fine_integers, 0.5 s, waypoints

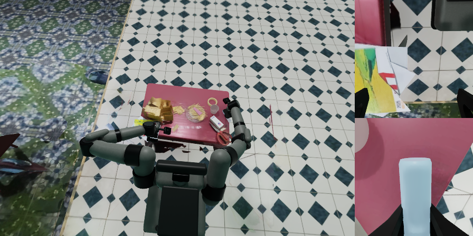R 541 -337 30, 18 8 -98, 38 -92 -1, 23. L 304 176 129, 0 1 -100, -100 3 0, 89. Camera -152 16 1259, 47 1 -88, 6 -100 2
54105,-33676,3024,-30249,-5998,-2975,2310,30449,17584,12876,-21856,22545,103,8910

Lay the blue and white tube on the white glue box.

54544,-34090,6248,-30329,-6005,-3058,1812,30457,17584,12879,-21851,22546,91,8910
